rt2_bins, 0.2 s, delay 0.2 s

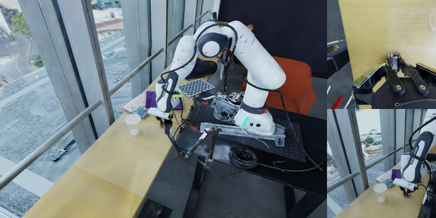R 504 94 18, -1 0 -100, 100 1 -1, 28. Camera 87 993 935, 33 -71 -62, -91 -42 0

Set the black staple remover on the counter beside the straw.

0 128 128 127 127 128 126 70
